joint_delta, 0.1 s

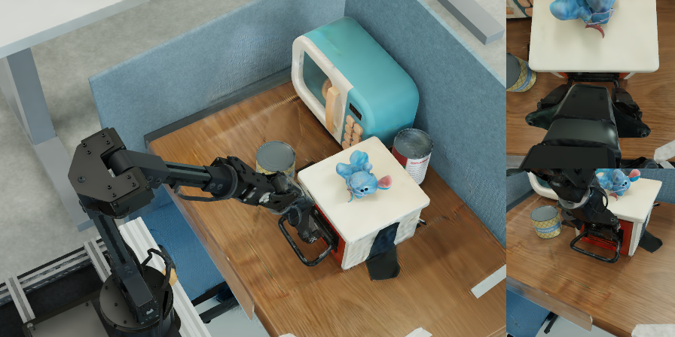R joints 1 -8 51 -1 13 1, 277 4 82, 47 7 -88, 4 -100 -6, 50. Camera -142 -598 1175, 29 53 -80, 87 -48 0

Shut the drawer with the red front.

R502410468500687498501
